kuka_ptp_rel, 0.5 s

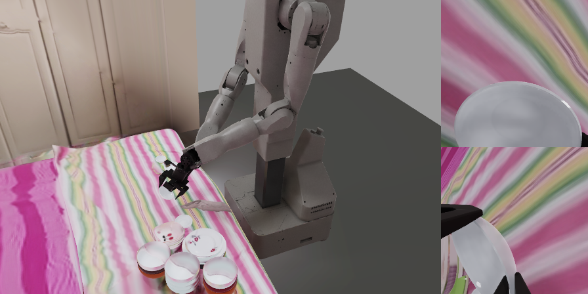R joints -16 3 43 38 -75 10 8, 589 122 86, 79 43 -44, -10 -62 -78, 4. L joints 8 1 -7 -62 66 26 -33, 606 151 99, 48 -13 -87, 62 -65 44, 89. Torso joints -240. Base. Camera 892 1557 1315, -30 -77 -56, -93 36 0

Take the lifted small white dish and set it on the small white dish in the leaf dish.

R: PTP_REL {A1 2.73, A2 -3.73, A3 -0.52, A4 6.60, A5 -0.77, A6 -3.22, A7 -2.35}
R: GRIP(1.3)
L: PTP_REL {A1 -2.86, A2 0.00, A3 0.95, A4 -7.90, A5 0.88, A6 2.25, A7 -4.48}
L: GRIP(90.0)
